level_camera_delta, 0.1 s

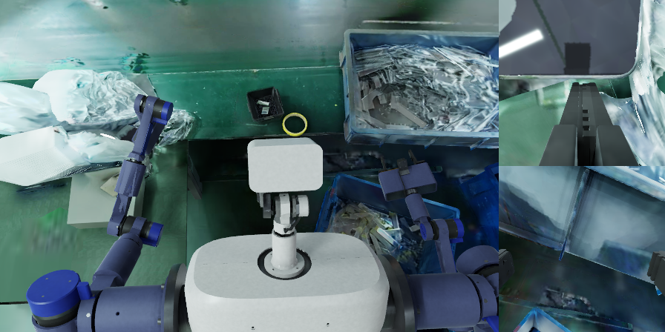R 476 1123 443, -3 37 93, 95 -29 14, 82. L -343 1183 531, -9 100 3, 38 1 92, 0. Camera 1218, -1 94 35, 100 1 0

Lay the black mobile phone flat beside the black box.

R500500500500500500500 L504490497502500505500
